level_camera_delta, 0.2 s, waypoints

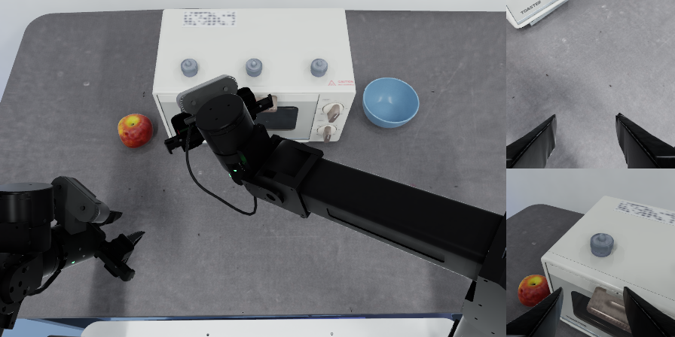R -82 542 386, -40 40 83, 90 -1 44, 49. L -204 611 198, 41 77 49, 77 0 -64, 48. Camera 779, -1 90 44, 100 1 0

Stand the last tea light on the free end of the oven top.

R500497499500501501501 L500500500500500500501
